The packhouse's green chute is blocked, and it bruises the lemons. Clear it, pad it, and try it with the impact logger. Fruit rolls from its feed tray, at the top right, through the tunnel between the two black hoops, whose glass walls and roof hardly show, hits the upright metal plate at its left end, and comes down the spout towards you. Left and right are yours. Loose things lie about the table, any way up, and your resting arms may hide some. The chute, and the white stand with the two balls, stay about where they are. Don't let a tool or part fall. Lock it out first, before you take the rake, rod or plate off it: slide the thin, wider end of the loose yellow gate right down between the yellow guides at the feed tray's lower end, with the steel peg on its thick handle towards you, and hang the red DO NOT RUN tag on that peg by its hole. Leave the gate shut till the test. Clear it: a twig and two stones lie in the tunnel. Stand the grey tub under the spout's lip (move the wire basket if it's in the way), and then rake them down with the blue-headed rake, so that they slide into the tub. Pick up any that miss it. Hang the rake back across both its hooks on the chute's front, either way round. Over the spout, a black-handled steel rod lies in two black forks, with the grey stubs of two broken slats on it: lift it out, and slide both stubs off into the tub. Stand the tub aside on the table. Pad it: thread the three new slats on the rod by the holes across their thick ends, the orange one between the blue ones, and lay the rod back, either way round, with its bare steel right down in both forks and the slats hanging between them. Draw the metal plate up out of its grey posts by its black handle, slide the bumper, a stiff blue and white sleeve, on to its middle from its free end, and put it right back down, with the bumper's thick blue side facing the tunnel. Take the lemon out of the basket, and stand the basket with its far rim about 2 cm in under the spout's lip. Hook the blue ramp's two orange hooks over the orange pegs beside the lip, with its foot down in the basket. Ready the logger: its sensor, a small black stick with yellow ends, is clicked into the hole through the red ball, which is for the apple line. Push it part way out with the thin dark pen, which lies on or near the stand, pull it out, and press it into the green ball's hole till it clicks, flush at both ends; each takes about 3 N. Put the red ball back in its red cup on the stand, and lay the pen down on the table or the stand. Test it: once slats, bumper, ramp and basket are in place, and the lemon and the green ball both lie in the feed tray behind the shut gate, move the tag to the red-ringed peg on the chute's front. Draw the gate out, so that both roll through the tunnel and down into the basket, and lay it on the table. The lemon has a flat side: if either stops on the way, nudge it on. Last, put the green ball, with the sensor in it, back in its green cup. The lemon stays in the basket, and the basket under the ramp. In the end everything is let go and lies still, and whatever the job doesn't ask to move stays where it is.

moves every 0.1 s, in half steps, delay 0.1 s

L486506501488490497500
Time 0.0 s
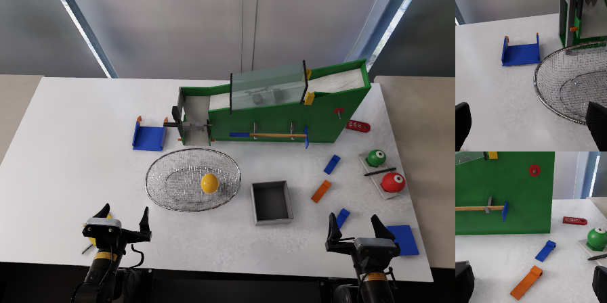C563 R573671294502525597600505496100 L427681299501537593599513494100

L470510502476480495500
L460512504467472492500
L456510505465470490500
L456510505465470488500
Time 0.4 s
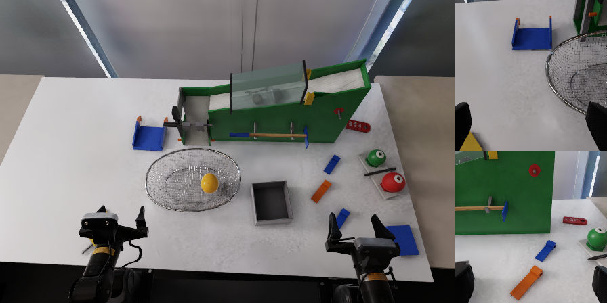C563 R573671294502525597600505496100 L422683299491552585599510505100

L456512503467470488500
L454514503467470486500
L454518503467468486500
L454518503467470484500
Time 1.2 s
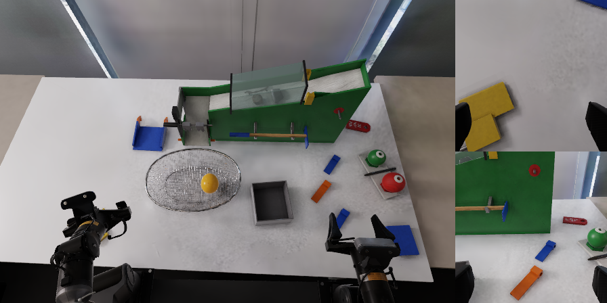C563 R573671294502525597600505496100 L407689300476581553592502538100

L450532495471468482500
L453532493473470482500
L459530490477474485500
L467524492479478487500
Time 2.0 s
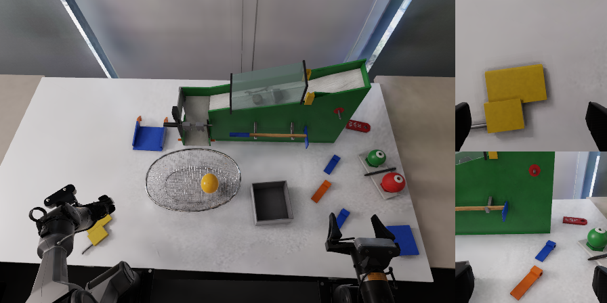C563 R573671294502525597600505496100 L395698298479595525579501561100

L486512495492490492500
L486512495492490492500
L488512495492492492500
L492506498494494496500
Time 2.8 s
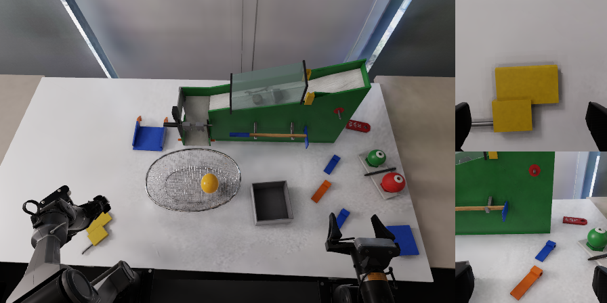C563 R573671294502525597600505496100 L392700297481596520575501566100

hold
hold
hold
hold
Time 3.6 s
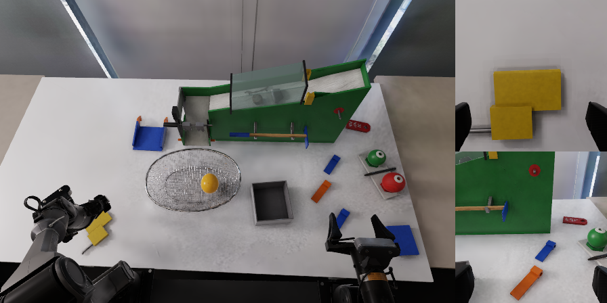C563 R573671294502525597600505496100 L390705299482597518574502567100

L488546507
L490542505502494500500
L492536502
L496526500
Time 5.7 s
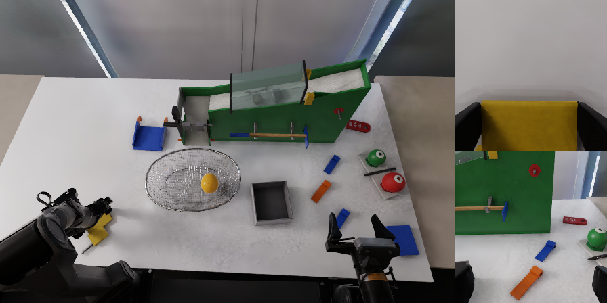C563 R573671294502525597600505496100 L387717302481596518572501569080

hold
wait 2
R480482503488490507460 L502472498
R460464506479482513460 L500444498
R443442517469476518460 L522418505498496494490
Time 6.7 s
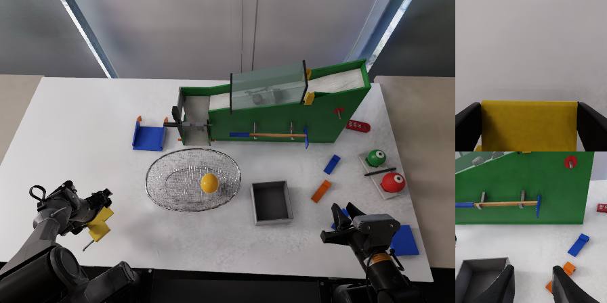C563 R560658299482545588598518511031 L397702303489599513568498573080

R490496505494498502500 L510480505
R496500502 L501484510
L499484510
R498496502 L499484510
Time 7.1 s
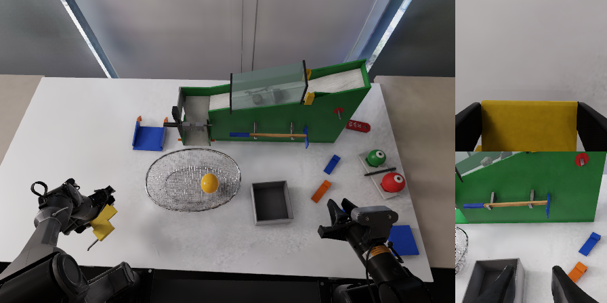C563 R559658299481546587597520511031 L398701303489599512567498574080

R498496502 L498488508
L498492506
L498496502
hold
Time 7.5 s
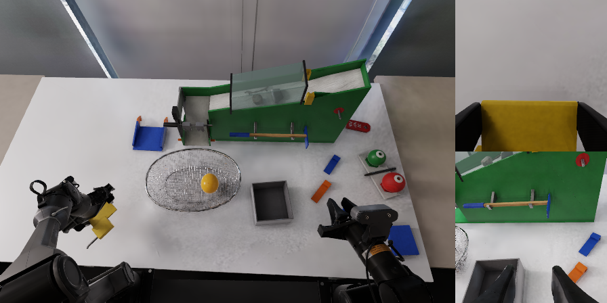C563 R559658300481547586597519511031 L398700304489599513567498574080

hold
hold
hold
hold
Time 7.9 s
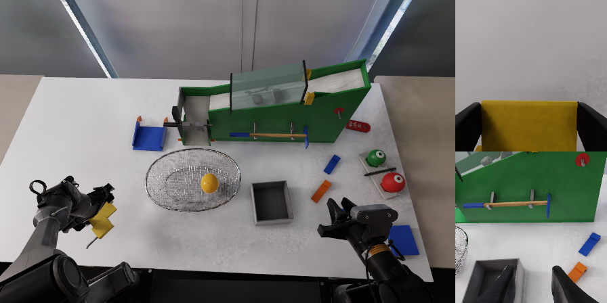C563 R559658300481547586598519511031 L398700304489599513567498574080

hold
hold
hold
hold
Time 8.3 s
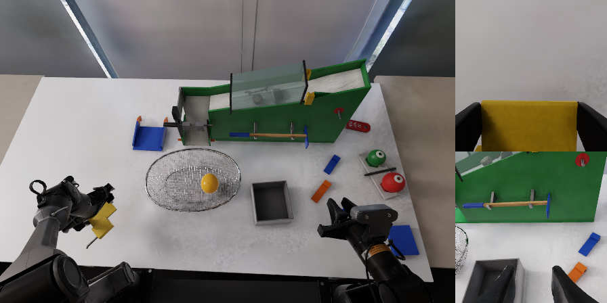C563 R559658300481547586598519511031 L398700304489599513567498574080

hold
hold
hold
hold
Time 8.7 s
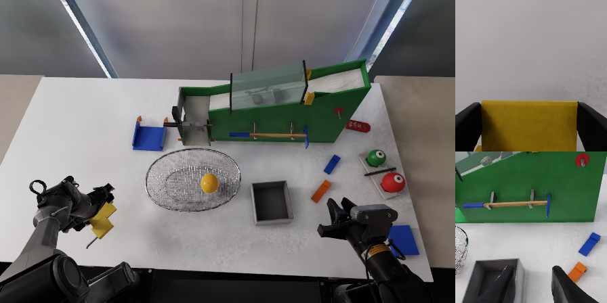C563 R559658300481547586598519511031 L398700304489599513567498574080

hold
R482502495492494502500 L530494506496496492490
R463504492484490505500 L559488513493492484490
R449504489478486505500 L581486515491486477490
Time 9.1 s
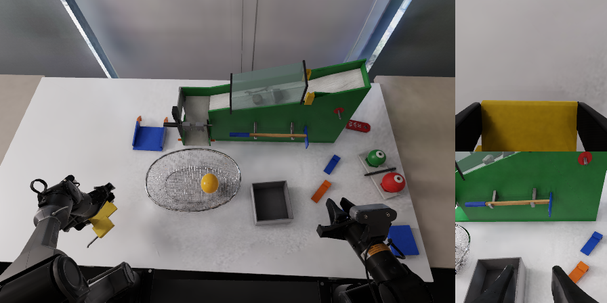C563 R555658299476551583596522515031 L402698305492599511567497574080

R463504492484492503500 L567490510491486481490
R462492500490498503500 L571490510491486479490
R474488506 L548496505493490484490
R465474512500504506500 L561494508491488483490
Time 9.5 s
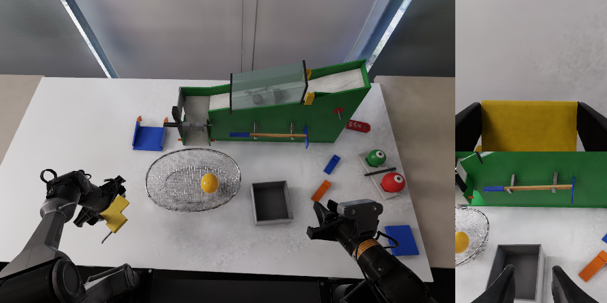C563 R548657298471556578595524518031 L410696307500600508562494578080

R457466517500504504500 L575492510489486479490
R461474514 L567494508489488481490
R459474524502508502500 L571494510489486479490
R456476535504512500500 L579492511487486477490
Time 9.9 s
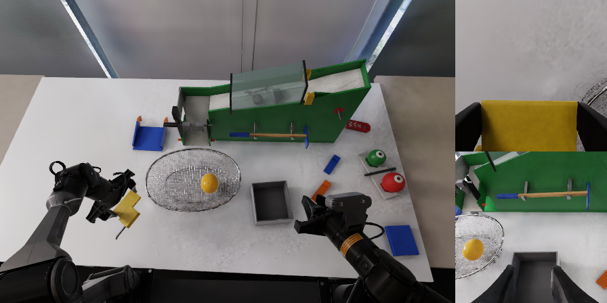C563 R541653301471555578595526517031 L420694309508600505557492582080

R448472543504514500500 L591488513486484473490
R464478534504512500500 L573492508489486479490
R464488538502512496500 L573492508489486479490
R463496546502516494500 L579490509487486477490
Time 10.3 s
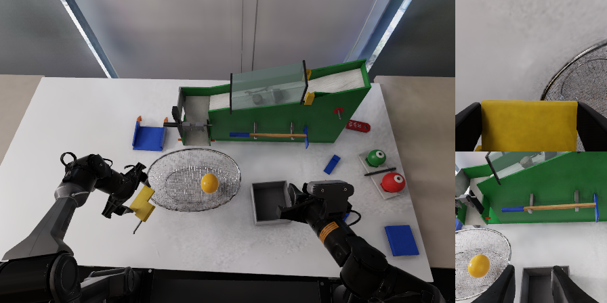C563 R533649307476554581596526511031 L431692312519598501551489586080

R453500557502518492500 L591488513484484473490
R467500544502514494500 L573490508487488479490
R485500525502508496500 L573490508487486479490
R500500508 L579488509487486477490
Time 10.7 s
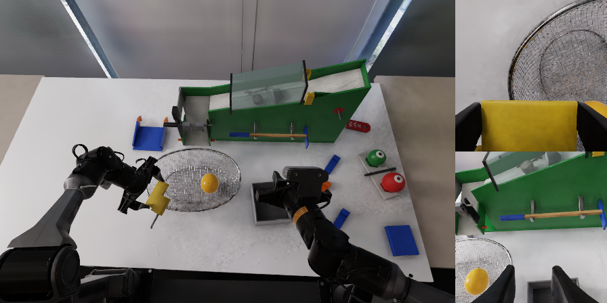C563 R526650315484555582597522504031 L443689315529596498544489589080

R506496504 L591486513484484473490
R506498502 L573490508487488479490
R506498502 L575490508487488479490
R506500502 L581488509487486477490
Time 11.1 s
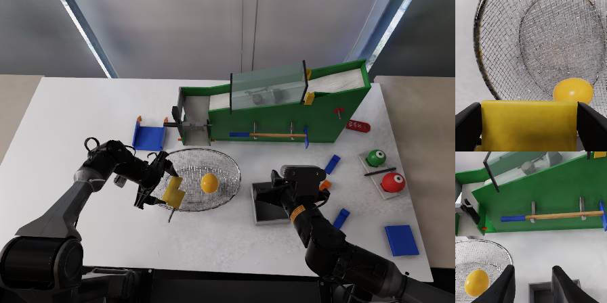C563 R526650315484555582597522504031 L454687317540592496536488592080

R506500502 L591484513484484475490
R504500502 L571488510487488479490
L571488510487488479490
L579486511487486477490
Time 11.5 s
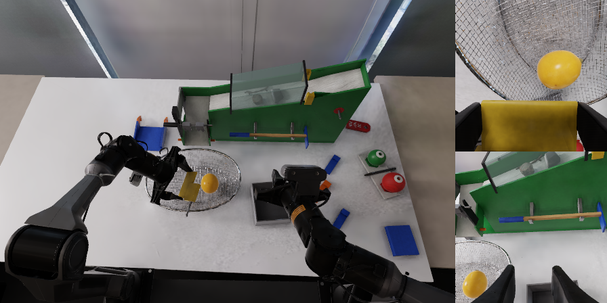C563 R526650315485555582598521504031 L465685320550586494529490595080

L591484515484484475490
L571488512489486479490
L573488514489486479490
L579486515487486477490
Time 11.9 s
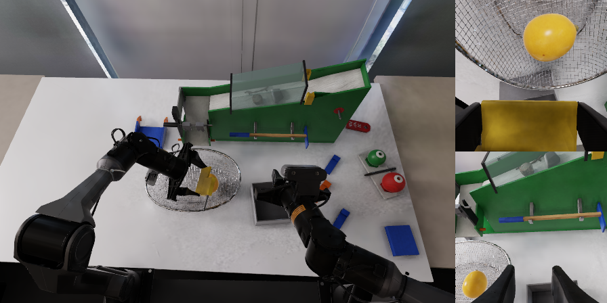C563 R526650315485555582598521504031 L478682322561579492522493597080

L591482519486484475490
L569486516489486481490
L571486516489486481490
L577484517487484479490
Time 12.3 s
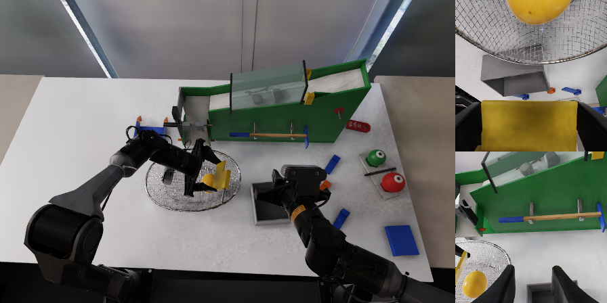C563 R526650315485555582598521504031 L490679324570571493515495599080

L589482519484482475490
L569486516487486479490
L569486516489486479490
L577484517487486477490
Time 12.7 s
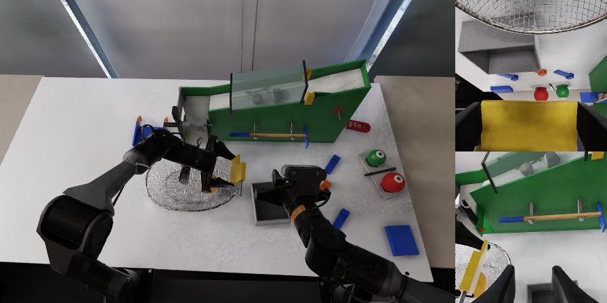C563 R526650315485555582598521504031 L500677326577564494509499600080

L585482519486484475490
L569484514487486481490
L559486513489488483490
L553488513489488485490
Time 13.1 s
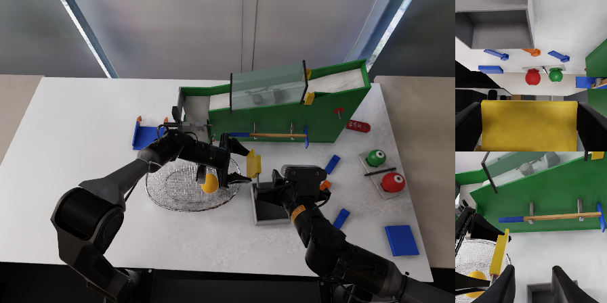C563 R526650315485555582598521504031 L511675329583555496503503600080

L549490511491490485490
L543492509491490487490
L535492508493492488490
L531494508493494490490
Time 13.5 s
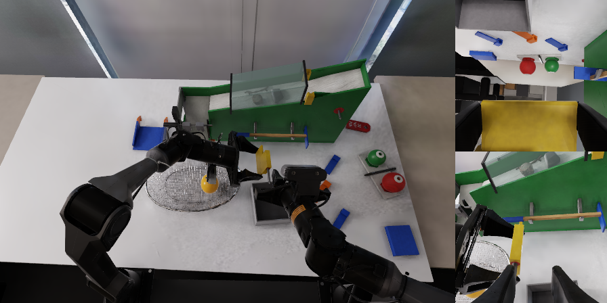C563 R526650315485555582598521504031 L517674330587550498498507600080

L526496506494496492490
L524496505496496492490
L524496505496496492490
L524496505496496492490
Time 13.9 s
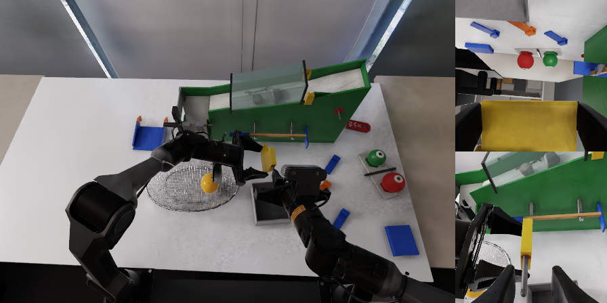C563 R526650315485555582598521504031 L520673331588547499497509600080

L518498505496496494490
L512500503496496496490
L508500502
L508500502
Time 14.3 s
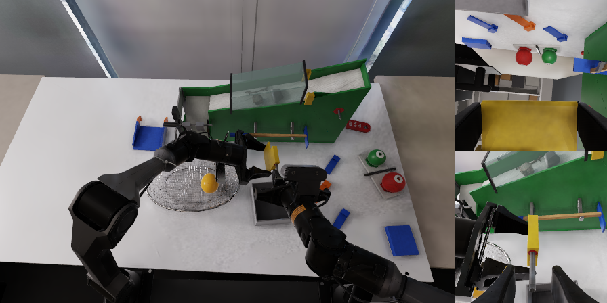C563 R526650315485555582598521504031 L522673332589546499496509599080

L508500500
L506500500
L506500500
hold
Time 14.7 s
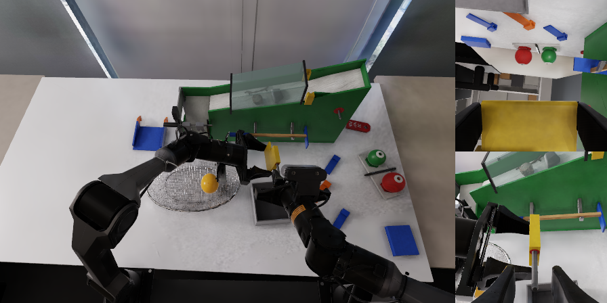C563 R526650315485555582598521504031 L522673332589545499495510599080

hold
hold
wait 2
R499510520
R500518538500504500500
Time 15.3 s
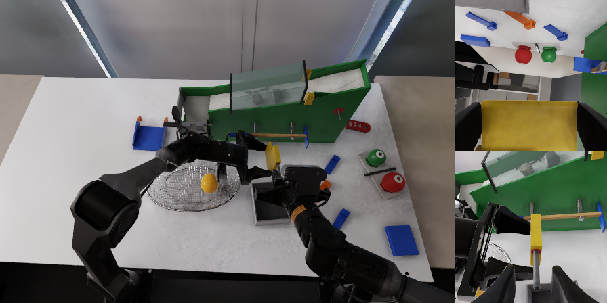C563 R527650315485555582598521503031 L523673332589545500495510599080

R499522546
R495520542
R494514532500500500500
R494512526
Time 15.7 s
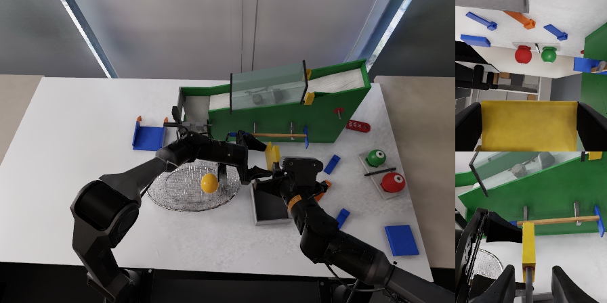C563 R527654322488555583598520501031 L523673332589545500495510599080

R493508522
R493506520
R493504518
R493504518
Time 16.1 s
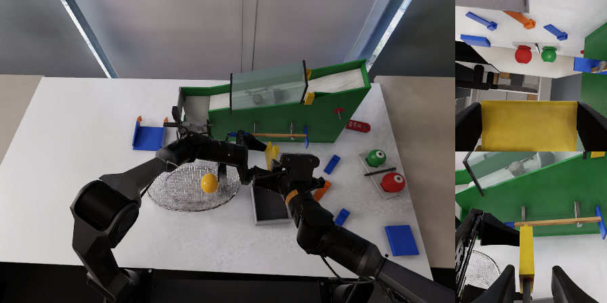C563 R527656325489556582598519500031 L523673332589545500495510599080

R493504518
R493502516
R495500510
R494496508
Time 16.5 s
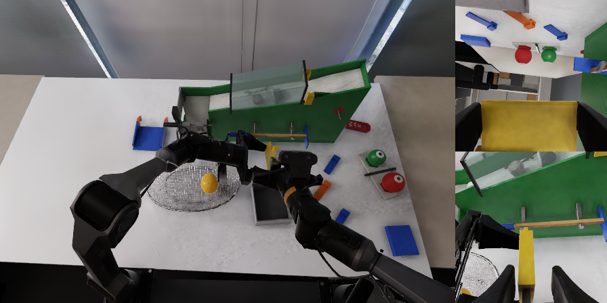C563 R527658327489556582598519501031 L523673332589545500495510599080

R494494506
R496494504
R496494504500500504475
R494494504500500504475
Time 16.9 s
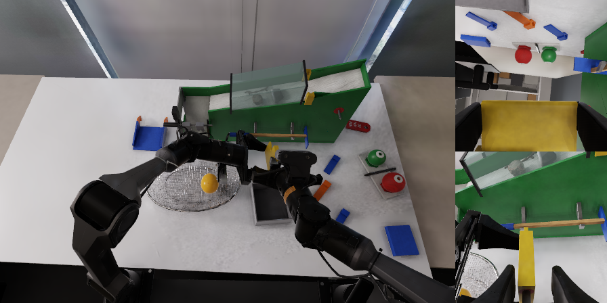C563 R526657327488556582598520501017 L523673332589545500495510599080

R498496504500500502489
R502498504500502500494
R502498502500502500494
R502498502500502502495
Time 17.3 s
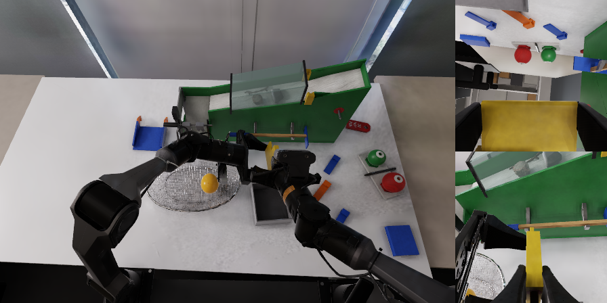C563 R525657327486555582598520502012 L523673332589545500495510599080

R504498502
R502498502
hold
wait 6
L500502498500500500517
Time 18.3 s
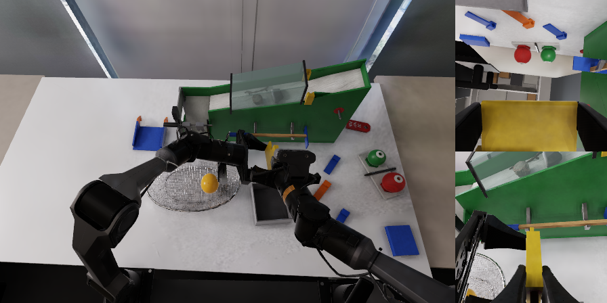C563 R525657327486555582598521502012 L523673332589545500495510599080

L500500498500500500517
L500502498500500500511
R496504494 L498502500
R494504494
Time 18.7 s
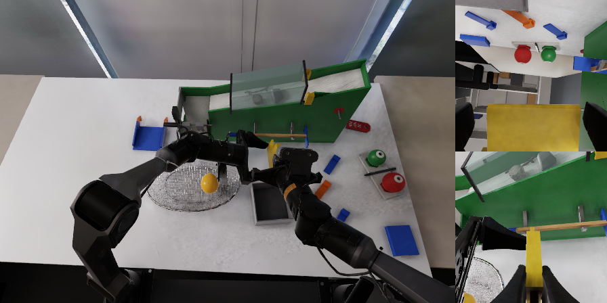C563 R526656328488555583598522500012 L523673332589545500495510599095

R494504494
R496504496 L472488502
R496504496 L446476503
R498504496 L428466502
R498502498 L422462503
R500502498 L446476499
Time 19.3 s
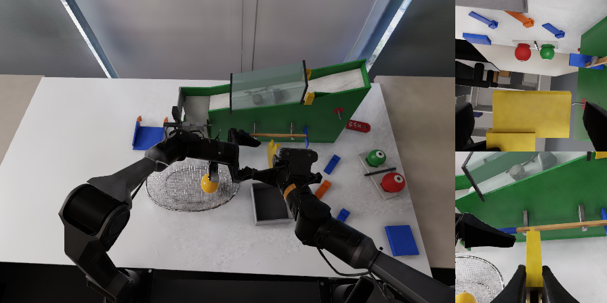C563 R526657328488555583598522500012 L514668332590544500495510599095

L472488496
L490498497
L496500496
L496498498
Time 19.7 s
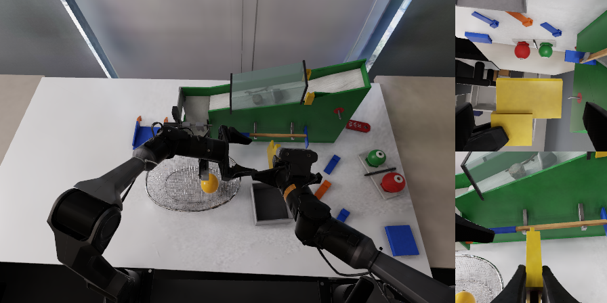C563 R526657328488555582598521500012 L510667332590544500495510599095

L496498498
R518476505502500496490 L498498498
R537454510504502494490
R551432513506504494490
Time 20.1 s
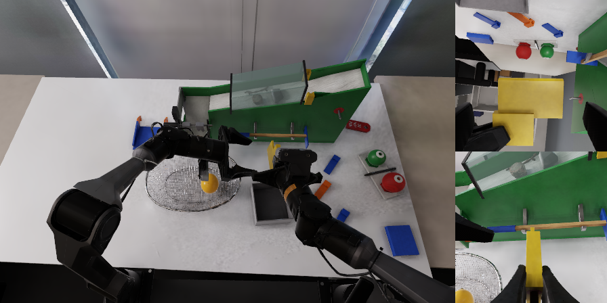C563 R527656328488556582598518502012 L510667332590544500495510599095

R541440514506504498490
R545438513506504498490
R549434515506504496490
R555422517508506496490
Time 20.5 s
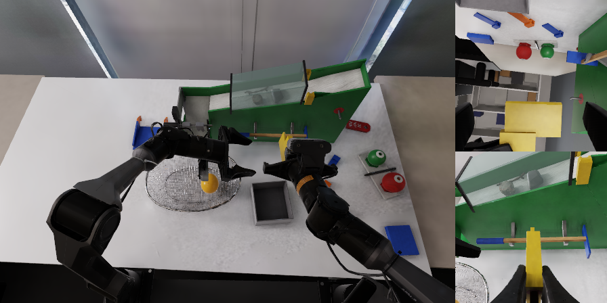C563 R535647330492554584599514501012 L510667332590544499495510599095

R541438512506504498490
R541440516506504498490
R545438523506504496490
R552426529506504496490
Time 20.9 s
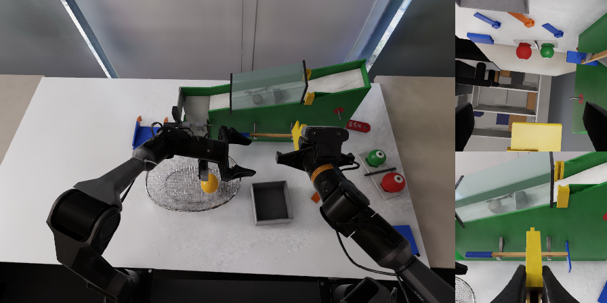C563 R542638333495552585600510499012 L510667332590544499495510599095

R551428543508504496490
R545436555508504494490
R540446566506504494490
R527460577506502496490
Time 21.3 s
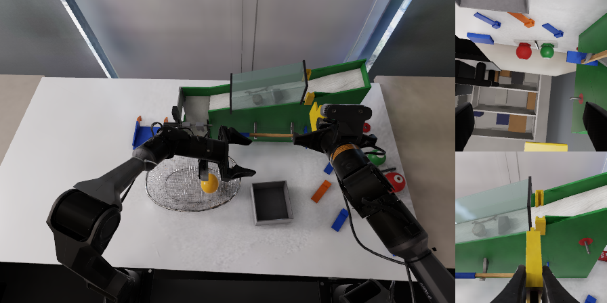C563 R550628341500550587600505497012 L510667332590544499495510599095

R515470585506500498490
R509476592508500500490
R502482596508500500490
R498486596508500502490
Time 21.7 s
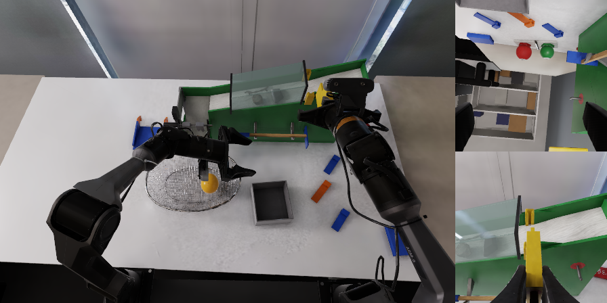C563 R553627355503550587600502496012 L510667332590544499495510599095

R497488590508498504490
R498488566508498504490
R497486554508500504490
R497484550508500504490
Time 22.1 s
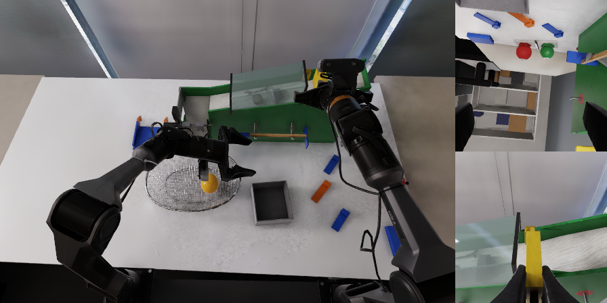C563 R552628366503550587600501496012 L510667332590544499495510599095

R499482548508500504490
R501484544508500504490
R500484538508500504490
R500484532508500504490
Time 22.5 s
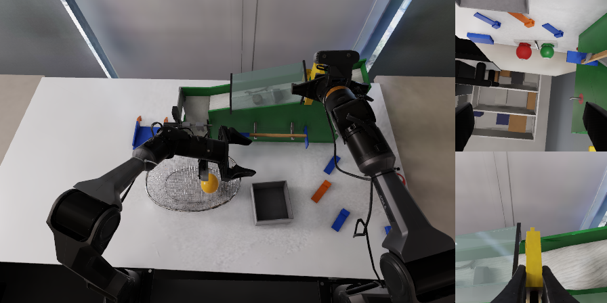C563 R552629372503549587600500496012 L510667332590544499495510599095

R502482528508500506490
R502482526508500506490
R502482526508500504490
R500482526508500504490
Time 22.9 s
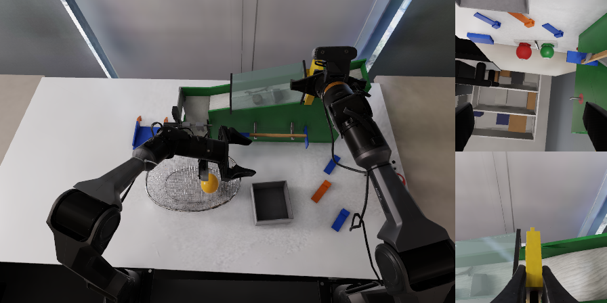C563 R552629375504549587600500496012 L510667332590544499495510599095

R501482520506500504490
R501480516506500504490
R503480510506500504490
R504484508506500506490
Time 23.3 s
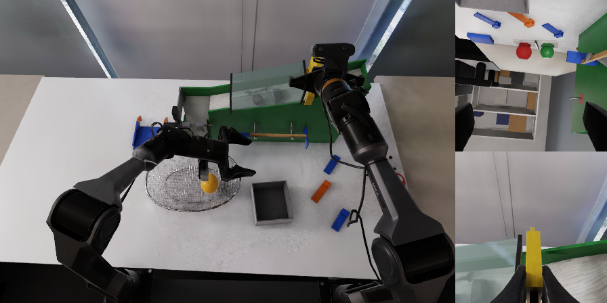C563 R552629377503548588600499497012 L510667332590544499495510599095

R504486506504500506490
R504486506504500506490
R500486506506500504490
R500488506
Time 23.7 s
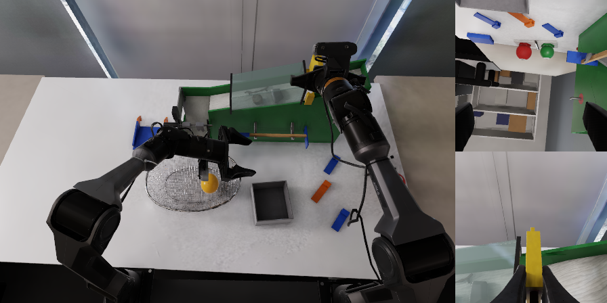C563 R552628378503547588600501496012 L510667332590544499495510599095

R498492504
R500496502
hold
hold
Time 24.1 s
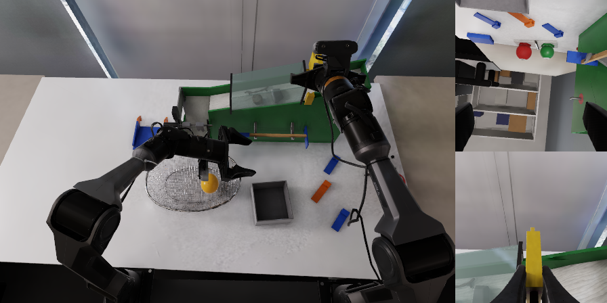C563 R552627378502546589600501497012 L510667332590544499495510599095

hold
R502504502484502501490
R502506504470502502490
R504516504468502502490
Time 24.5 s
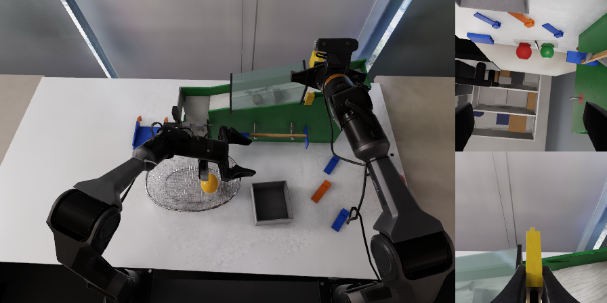C563 R552626380503550587600502495012 L510667332590544499495510599095

R502528500472500502490
R500534502482500499490
R498532506490500499490
R496530502
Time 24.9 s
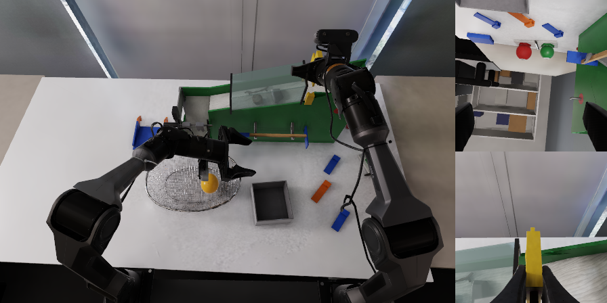C563 R553629381503558581600503494012 L510667332590544499495510599095

R494528496498498500490
R493532490506498500490
R493534484512498499490
R493542484512498499490
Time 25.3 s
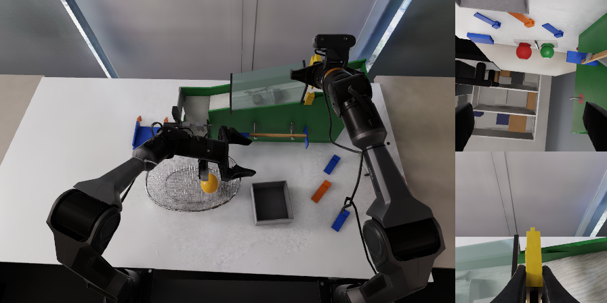C563 R553632380503553585600503495012 L510667332590544499495510599095

R493546486508498500490
R493546490
R492548494
R492552496494500498490
